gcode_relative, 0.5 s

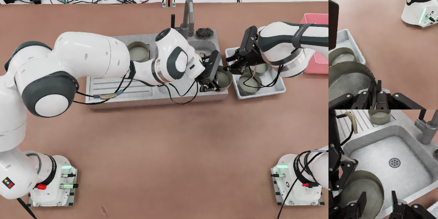R 428 -234 215, 22 58 -79, 93 -36 -1, 47. L 335 -190 175, -23 -67 -71, -92 38 -5, 9. Camera -99 33 1037, 36 1 -93, 0 -100 -1

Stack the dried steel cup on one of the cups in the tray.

T1 G91 G1 X3.7 Y8.2 Z-16.1 A-0.1 B0.1 C-0.3 S47.0
T2 G91 G1 X-0.1 Y0.3 Z0.4 A0.0 B0.0 C0.0 S0.0
